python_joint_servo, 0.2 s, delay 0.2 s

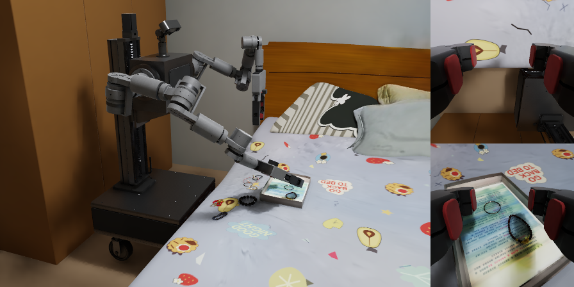R joints -9 84 -42 -38 25 -31 76, 740 -49 622, 40 76 -51, 88 -47 0, 106. L joints -149 -62 125 -113 -72 132 -66, 469 423 753, 4 -3 -100, -1 -100 3, 106. Torso joints 345. Base. Camera 971 -1691 1391, -32 88 -34, 94 34 0
right.servo_j([-0.159, 1.459, -0.740, -0.662, 0.439, -0.547, 1.331])
right.gripper.move(0.106)
left.servo_j([-2.604, -1.074, 2.183, -1.969, -1.263, 2.300, -1.145])
left.gripper.move(0.106)
torso.move(0.345)
base.move(0.000, 0.000, 0.000)

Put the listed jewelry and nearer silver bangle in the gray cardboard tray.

right.servo_j([-0.062, 1.328, -0.743, -0.897, 0.445, -0.604, 1.218])
